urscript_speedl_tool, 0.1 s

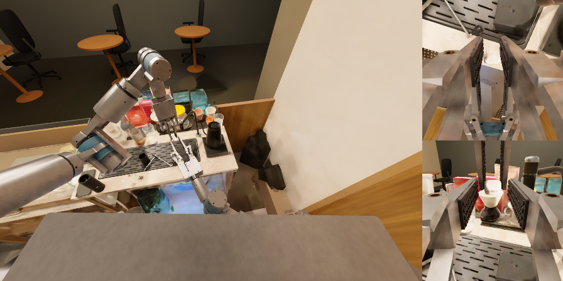R -171 552 436, -49 0 87, 87 0 49, 34. L -186 541 462, 0 100 0, 87 0 49, 18. Base. Camera 781, 0 78 62, 100 0 0

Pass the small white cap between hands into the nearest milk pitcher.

speedl(in_tool([0.000, 0.000, 0.000, 0.00, 0.00, 0.00]), a=5) # right
rq_move(160) # right
speedl(in_tool([0.063, -0.016, -0.032, 0.05, -0.05, 0.05]), a=5) # left
rq_move(228) # left
set_base([0.000, 0.000, 0.00])
